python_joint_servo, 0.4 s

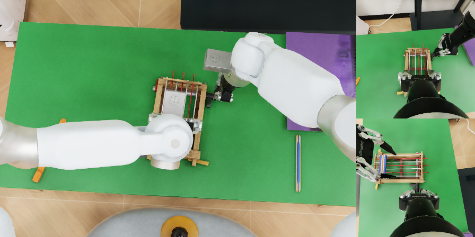R joints 20 75 -101 58 57 -22 -41, 563 -71 276, -1 20 -98, 100 -6 -2, 16. L joints -4 -62 72 -99 -130 8 -67, 480 28 312, 39 -3 -92, -6 -100 0, 86. Camera 172 -2 1461, 26 2 -97, 9 -100 0
right.servo_j([0.358, 1.307, -1.764, 1.017, 1.001, -0.389, -0.717])
right.gripper.move(0.016)
left.servo_j([-0.075, -1.091, 1.252, -1.724, -2.264, 0.131, -1.177])
left.gripper.move(0.086)

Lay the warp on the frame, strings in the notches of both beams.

right.gripper.move(0.000)
left.servo_j([-0.065, -1.101, 1.259, -1.694, -2.253, 0.134, -1.159])
left.gripper.move(0.045)
